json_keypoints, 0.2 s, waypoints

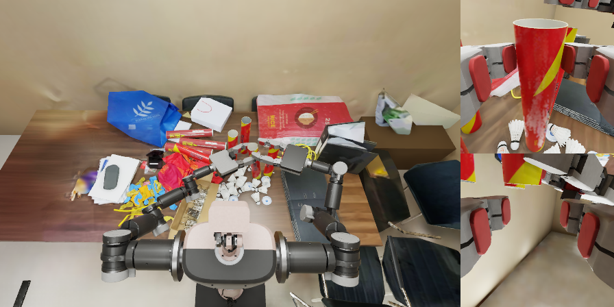R 583 -134 372, 39 91 -10, -92 39 -3, 78. L 621 -130 295, 52 -85 -12, -84 -53 11, 58. Camera -163 -5 1462, 55 1 -84, 2 -100 0
{"right": {"points": [536.4, -243.3, 384.5, 628.6, -152.7, 373.9, 538.1, -114.3, 371.0]}, "left": {"points": [559.2, -27.7, 309.4, 588.3, -150.1, 299.3, 653.9, -109.1, 291.1]}}

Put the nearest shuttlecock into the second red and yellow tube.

{"right": {"points": [491.9, -269.2, 381.2, 582.5, -176.5, 357.9, 480.2, -140.3, 356.7]}, "left": {"points": [559.1, -27.8, 309.5, 588.5, -149.9, 299.3, 653.6, -109.2, 291.1]}}
